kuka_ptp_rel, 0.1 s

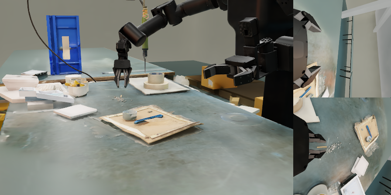R joints -66 -59 87 -79 -40 15 45, 506 -291 60, 19 52 -83, 94 -34 0, 28. L joints 27 22 23 -136 34 32 13, 429 400 201, 95 19 -25, 19 -98 1, 107. Camera 860 1074 346, -32 -91 -24, -94 33 0

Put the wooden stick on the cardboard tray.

R: PTP_REL {A1 0.19, A2 0.27, A3 0.01, A4 1.23, A5 0.32, A6 -1.42, A7 0.96}
R: GRIP(28.5)
